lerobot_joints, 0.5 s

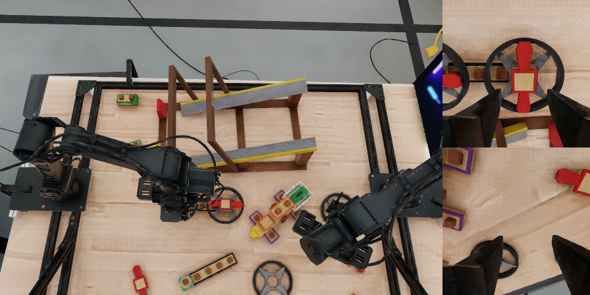R joints 33 87 57 -53 -3 152, -157 -228 101, -12 8 -99, -51 -86 -1, 47. L joints -5 103 73 -59 0 86, -30 138 87, 0 0 -100, 2 100 0, 45. Camera -289 24 1029, 40 0 -92, 2 -100 1
{"right_j1.pos": 32.5, "right_j2.pos": 86.8, "right_j3.pos": 57.3, "right_j4.pos": -53.0, "right_j5.pos": -2.7, "right_j6.pos": 152.3, "right_grip.pos": 59, "left_j1.pos": -5.2, "left_j2.pos": 103.4, "left_j3.pos": 72.9, "left_j4.pos": -59.2, "left_j5.pos": 0.5, "left_j6.pos": 86.4, "left_grip.pos": 56}

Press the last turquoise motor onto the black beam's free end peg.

{"right_j1.pos": 43.1, "right_j2.pos": 92.4, "right_j3.pos": 56.0, "right_j4.pos": -42.5, "right_j5.pos": -4.1, "right_j6.pos": 154.6, "right_grip.pos": 58, "left_j1.pos": -5.2, "left_j2.pos": 103.4, "left_j3.pos": 72.9, "left_j4.pos": -59.2, "left_j5.pos": 0.5, "left_j6.pos": 86.4, "left_grip.pos": 57}
